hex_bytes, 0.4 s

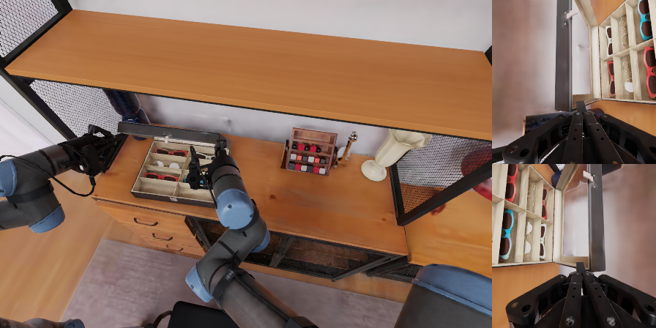R -89 612 444, -22 46 86, 6 -87 48, 0. L -415 610 490, 45 45 77, -6 87 -48, 0. Camera 855, 0 85 53, 100 0 0

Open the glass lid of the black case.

7CE8EB88E7C68017E9FF37CD716896831801812FFE
